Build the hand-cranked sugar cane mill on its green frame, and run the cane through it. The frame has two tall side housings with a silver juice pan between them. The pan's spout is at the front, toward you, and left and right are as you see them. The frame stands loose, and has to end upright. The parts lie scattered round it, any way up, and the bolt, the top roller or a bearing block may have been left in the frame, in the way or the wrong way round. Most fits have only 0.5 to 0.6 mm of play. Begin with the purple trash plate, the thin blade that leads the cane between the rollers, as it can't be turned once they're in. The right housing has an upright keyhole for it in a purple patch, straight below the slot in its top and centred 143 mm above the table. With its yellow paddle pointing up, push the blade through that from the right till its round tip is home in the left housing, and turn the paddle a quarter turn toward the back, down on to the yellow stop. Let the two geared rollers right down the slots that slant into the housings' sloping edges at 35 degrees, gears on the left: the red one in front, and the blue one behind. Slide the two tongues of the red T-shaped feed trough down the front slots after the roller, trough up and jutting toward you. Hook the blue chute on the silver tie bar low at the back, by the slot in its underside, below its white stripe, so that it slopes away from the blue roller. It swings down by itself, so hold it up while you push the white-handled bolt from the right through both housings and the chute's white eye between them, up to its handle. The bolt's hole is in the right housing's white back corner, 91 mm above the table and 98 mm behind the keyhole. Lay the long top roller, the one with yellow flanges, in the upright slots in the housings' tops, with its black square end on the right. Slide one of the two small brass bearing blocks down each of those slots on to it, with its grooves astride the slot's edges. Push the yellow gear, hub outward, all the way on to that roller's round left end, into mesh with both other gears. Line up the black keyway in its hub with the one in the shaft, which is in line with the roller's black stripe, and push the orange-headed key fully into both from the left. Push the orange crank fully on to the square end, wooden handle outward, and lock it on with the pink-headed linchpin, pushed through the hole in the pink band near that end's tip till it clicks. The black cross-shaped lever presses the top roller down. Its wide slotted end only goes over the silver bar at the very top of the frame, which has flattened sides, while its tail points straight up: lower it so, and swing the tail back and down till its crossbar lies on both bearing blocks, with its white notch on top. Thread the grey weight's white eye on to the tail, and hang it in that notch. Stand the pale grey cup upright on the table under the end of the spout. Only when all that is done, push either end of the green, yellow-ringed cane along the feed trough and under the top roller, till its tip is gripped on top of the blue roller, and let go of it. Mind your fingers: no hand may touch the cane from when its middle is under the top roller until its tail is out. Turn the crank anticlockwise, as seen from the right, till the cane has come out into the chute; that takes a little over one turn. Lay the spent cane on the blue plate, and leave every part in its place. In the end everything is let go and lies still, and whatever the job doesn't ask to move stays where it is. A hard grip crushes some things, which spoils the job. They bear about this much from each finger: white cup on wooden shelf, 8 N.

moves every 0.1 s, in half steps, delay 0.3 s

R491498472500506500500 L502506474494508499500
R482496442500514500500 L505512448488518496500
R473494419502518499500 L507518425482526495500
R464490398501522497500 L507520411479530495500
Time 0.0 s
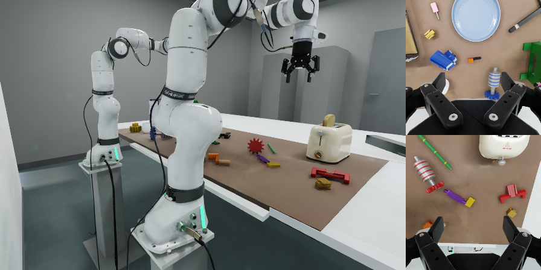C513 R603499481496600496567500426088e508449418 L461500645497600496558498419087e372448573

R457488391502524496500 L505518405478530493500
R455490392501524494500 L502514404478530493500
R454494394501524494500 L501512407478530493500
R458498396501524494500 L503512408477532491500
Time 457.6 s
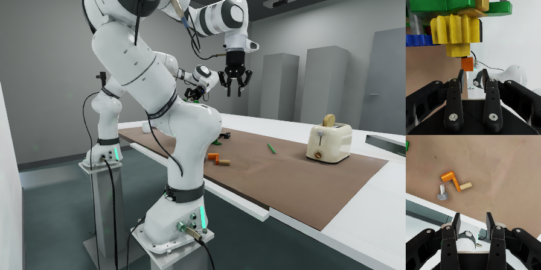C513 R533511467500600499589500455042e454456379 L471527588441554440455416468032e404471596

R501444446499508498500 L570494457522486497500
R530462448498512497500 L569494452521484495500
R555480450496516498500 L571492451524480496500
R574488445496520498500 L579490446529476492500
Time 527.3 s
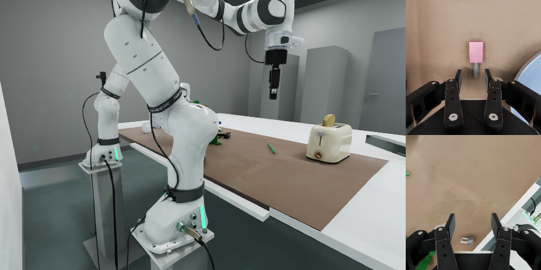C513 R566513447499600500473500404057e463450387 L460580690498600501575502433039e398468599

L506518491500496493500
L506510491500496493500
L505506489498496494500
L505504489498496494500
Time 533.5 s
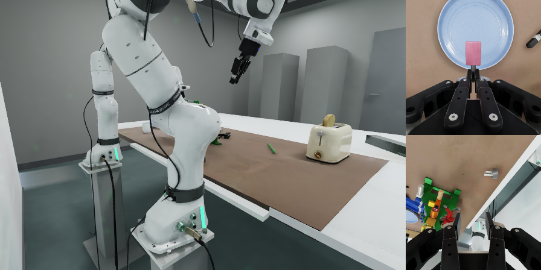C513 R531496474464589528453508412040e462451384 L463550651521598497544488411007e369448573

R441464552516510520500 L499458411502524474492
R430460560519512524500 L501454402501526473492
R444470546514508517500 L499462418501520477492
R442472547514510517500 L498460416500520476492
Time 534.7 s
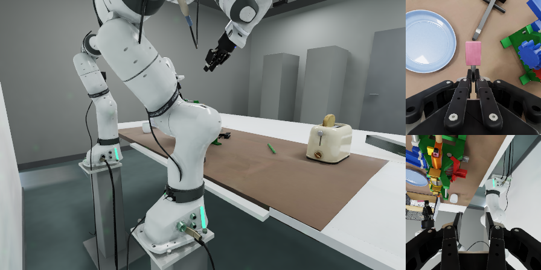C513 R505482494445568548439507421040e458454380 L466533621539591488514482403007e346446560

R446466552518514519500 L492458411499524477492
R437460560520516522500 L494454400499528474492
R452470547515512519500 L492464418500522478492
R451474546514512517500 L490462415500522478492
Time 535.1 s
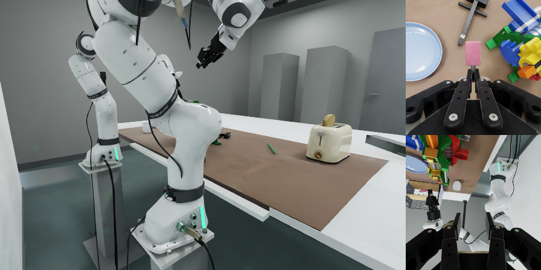C513 R496478501441560555435506424040e456455378 L467528611544589485503482402007e339448557

R451474548514512517500 L489460410499524477492
R443472558517514518500 L491454399497528475492
R458480546513512513500 L491464419497522478492
R463494542510508508500 L489462417499522477492
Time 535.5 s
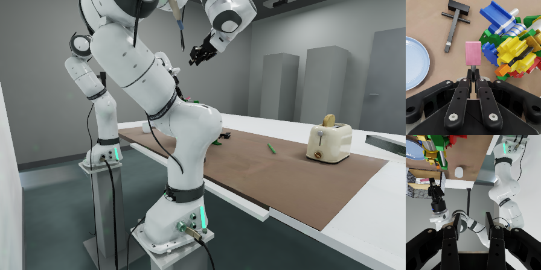C513 R488473508439550561431504427040e453457376 L468522601548586481492482402007e333449556

R468502541506506505500 L489460413499522477492
R465508548506506505500 L490454400499526474492
R474504540505506504500 L491464419500520478492
R486500529505504504500 L488464419500522478492
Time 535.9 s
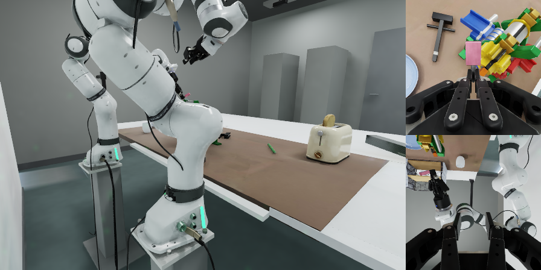C513 R480472514438544565429503430040e452458375 L468517590551582476481483403007e327451555

R496494519505504504500 L488462416499524477492
R503490515505504504500 L490456405497528475492
R503488515505504504500 L488466423498522480492
R502488513505504504500 L489464420500522478492
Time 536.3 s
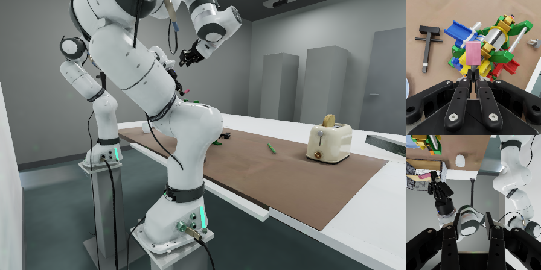C513 R476474518438544566428503430040e451458375 L469511580554579471471485405007e322454556

R502492511 L489462417499522477492
R501496509 L490456405499526474492
R502500506 L488466426497520478492
R502500503 L490464425499520477492
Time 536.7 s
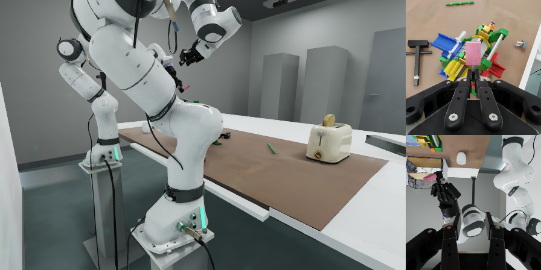C513 R476473519439542567427503431040e451458375 L469506570555576466461487409007e319455557

L491460424497522475492
L493454412499526474492
L494462431499520477492
L496458430499518477492
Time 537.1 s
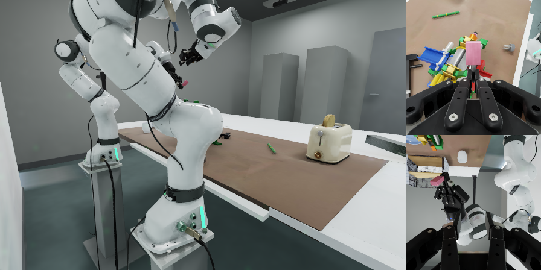C513 R476473519439541568427503432040e451458375 L469501560556573460452489413007e316456559

L498454426499520474492
L501450420498522472492
L500458432497518475492
L498462441497516478492
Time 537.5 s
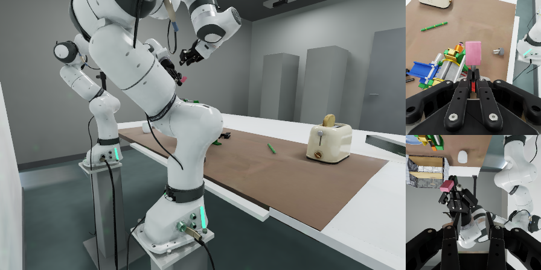C513 R477473519439541568427503432040e451458375 L469496548556569454442493419007e314457562

L498466451498514480492
L498466455498512480492
L499470460498512482492
L499474464498510482492
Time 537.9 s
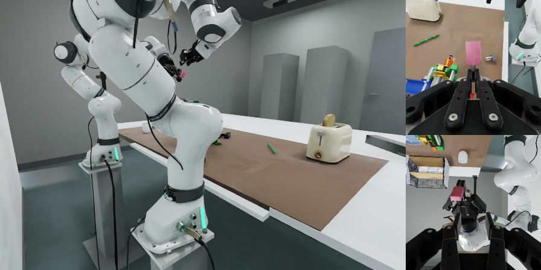C513 R477473519439541568426503432040e451458375 L469491540556566449435497424007e314458564

L498476470498508482492
L501480473497508485492
L502480474497506485492
L500480476497506485492
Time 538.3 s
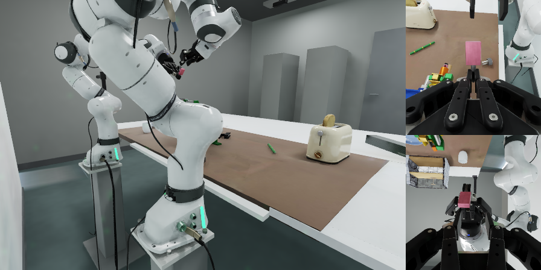C513 R477473519439541568426503432040e451458375 L469488534555564446430500428007e314458566

L503482476497506485492
L502486482497504485492
L503488486497504488492
L503490491497502488492
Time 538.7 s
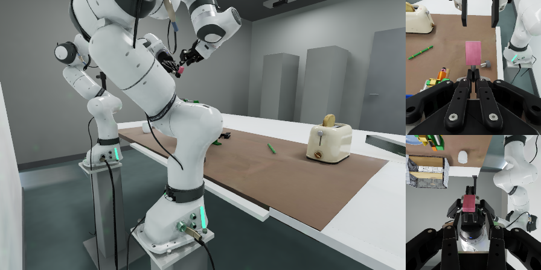C513 R477473519439541568427503432040e451458375 L469486531555563445428501430007e314458567

L503492493497502488492
L503492493497502488492
L503492493498502489492
L501496494497500492492
L498502497
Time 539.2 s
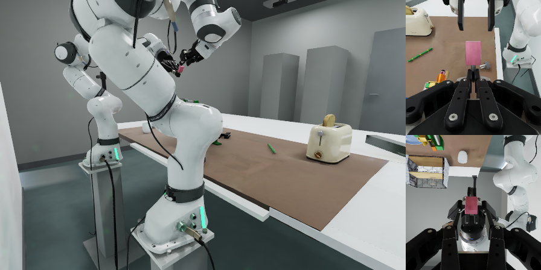C513 R477473519439541568427503432040e451458375 L469485530555562444427502431007e314458567

L497504499
L494504502
L492500503
L492498503
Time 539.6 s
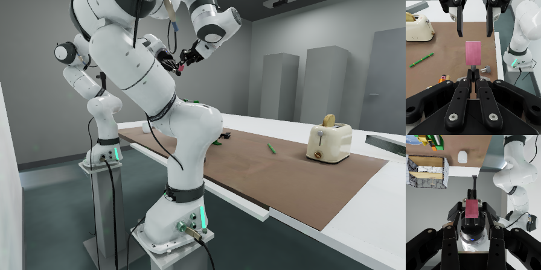C513 R477473519439541568427503432040e451458375 L470484528557559443427504432007e314458567

L495498503
L497498502
hold
hold
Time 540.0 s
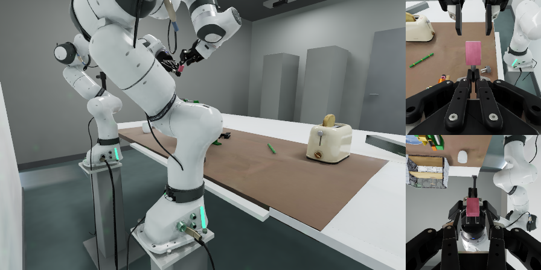C513 R477473520439541568427503432040e451458375 L469485528557559443427504432007e314458567

hold
hold
hold
hold
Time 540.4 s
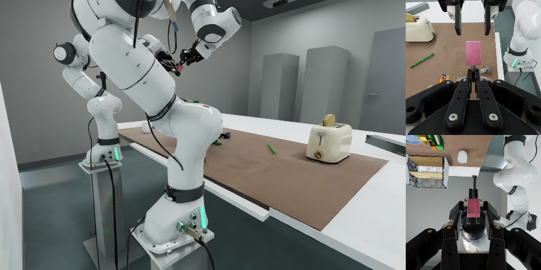C513 R477473520439541568427503432040e451458375 L469484529558558443427505431007e313458567

hold
R490504510499500496500
R482508520498500494500
R477510526497500492500
R481510525497500492500
R486508526
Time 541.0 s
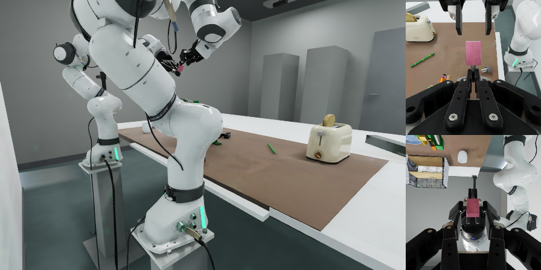C513 R476473520439541567427504432040e451458376 L469484529558558443428505431007e313458566

R491508523
R494508523
R493508522
R493508522
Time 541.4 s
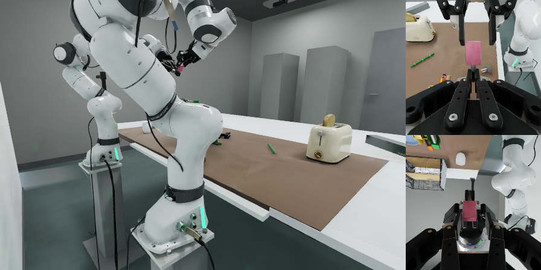C513 R472474522439544566429505430040e451458377 L469484529558559443427505431007e313458566

R492508520
R494506516
R499502513
R501500509
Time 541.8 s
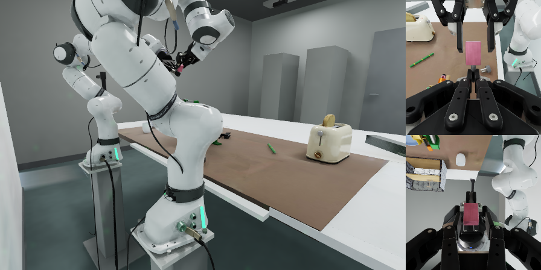C513 R471476524439544566428505430040e451457378 L469484529558559443427504431007e313458566

R501500509
R501500509
R501500509
R500500507
R498500504
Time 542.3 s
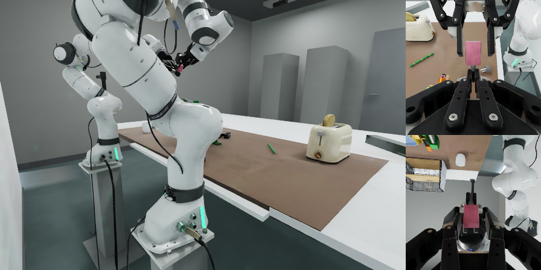C513 R470476525439544566428504430040e451457378 L469484529558559443428504431007e313458566

hold
hold
hold
hold
